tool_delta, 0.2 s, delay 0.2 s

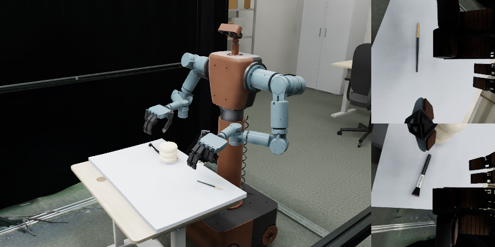R -169 747 1922, -4 100 -1, 92 4 40, 82, tips -75 -62 116, -95 -154 118, -73 -170 115, -14 -82 62, 5 -92 53. L 61 745 1528, -23 95 21, -28 14 -95, 93, tips -77 62 115, -95 166 113, -71 179 110, -12 82 60, 8 92 53. Camera 884, 0 34 94, 100 0 0

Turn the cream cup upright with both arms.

R399530495497499494545t498510505i484472491m485472489r500500500l500500500 L473503474537477510534t498493503i490521492m490521491r500500500l500500500
